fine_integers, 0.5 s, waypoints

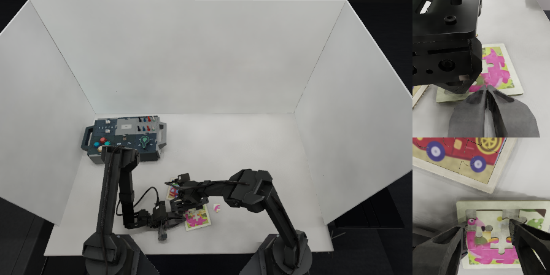R 199 42 18, -1 -1 -100, 24 -97 0, 45. L 161 71 13, 12 -92 -36, -99 -13 0, 0. Camera -109 -4 1018, 56 -2 -83, -2 -100 2
19901,4184,1770,31116,3820,-228,4486,16083,7112,1306,15915,-13927,10866,0

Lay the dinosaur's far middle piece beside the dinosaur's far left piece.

20281,4150,1353,31164,3830,-107,1972,16159,7387,-341,16352,-14152,10540,0
